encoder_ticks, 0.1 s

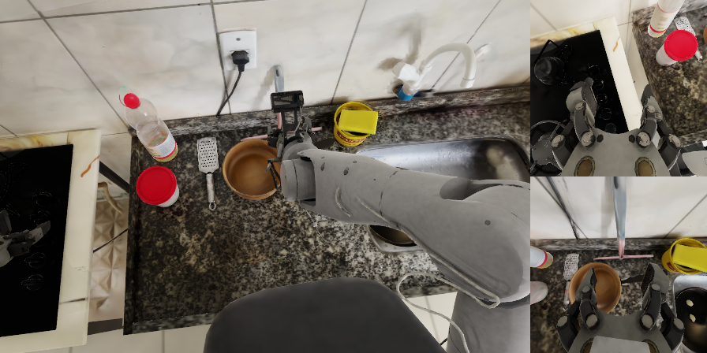R joints -127 92 116 -98 96 25 -20, 585 -82 203, 81 2 -59, 1 -100 -2, 83. L joints 62 29 -39 -103 -10 -23 -4, 409 524 211, 74 -19 -65, -25 -97 0, 78. Camera 185 21 908, 36 -4 -93, -12 -99 0
608,3091,3371,928,3142,2335,1818,83,2755,2374,1608,877,1938,1783,2000,78

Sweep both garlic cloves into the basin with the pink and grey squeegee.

679,3069,3396,832,3172,2351,1790,100,2755,2374,1608,877,1938,1783,2000,79
